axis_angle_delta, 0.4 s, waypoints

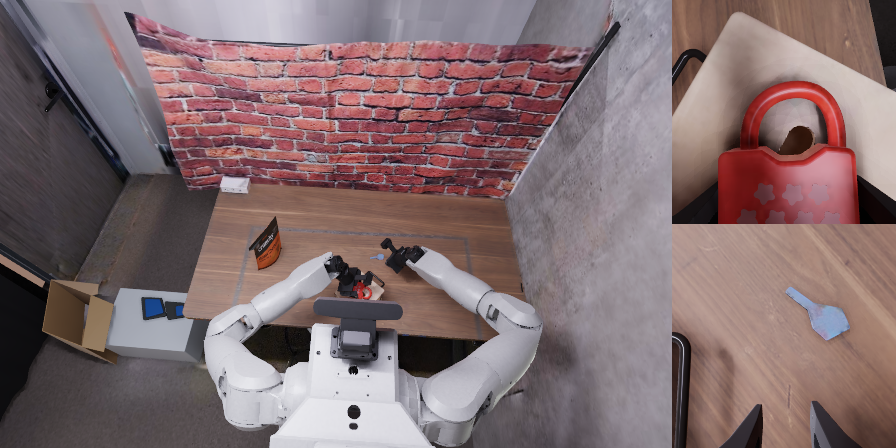R 629 -166 99, 30 39 -87, 78 -62 -1, 25. L 477 -31 135, -9 -49 -87, -99 17 1, 65. Camera -108 34 1555, 53 2 -85, 6 -100 1

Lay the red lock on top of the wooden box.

right position: 0.0 0.0 0.0; rotation: 0.21 -0.95 -0.22 0.5; gripper: 2.6
left position: 0.0 -0.2 -0.2; gripper: 8.9
